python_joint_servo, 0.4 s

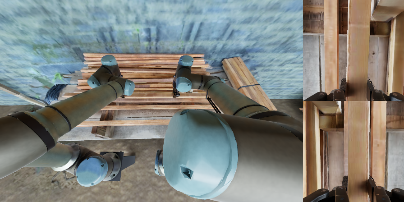R joints 79 -84 115 -120 -90 -101, 485 -209 183, -5 0 -100, -100 -2 5, 31. L joints 69 -84 115 -118 -92 69, 482 202 184, -5 0 -100, 100 2 -5, 32. Camera 66 -27 826, 49 0 -87, 0 -100 0
right.servo_j([1.376, -1.461, 2.010, -2.086, -1.576, -1.765])
right.gripper.move(0.031)
left.servo_j([1.203, -1.458, 2.001, -2.066, -1.597, 1.201])
left.gripper.move(0.032)

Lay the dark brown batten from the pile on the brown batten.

right.servo_j([1.378, -1.421, 2.035, -2.148, -1.577, -1.765])
right.gripper.move(0.000)
left.servo_j([1.204, -1.420, 2.026, -2.127, -1.599, 1.203])
left.gripper.move(0.000)
